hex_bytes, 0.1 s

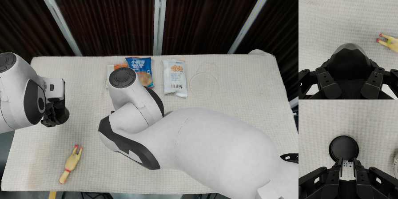R -65 797 261, -1 100 -2, 100 1 7, 19. L -335 745 272, 0 100 -1, 15 -1 -99, 67. Camera 883, 1 92 40, 100 -1 0

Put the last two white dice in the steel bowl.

7FC8A7802800800800EE6800800800800800800606
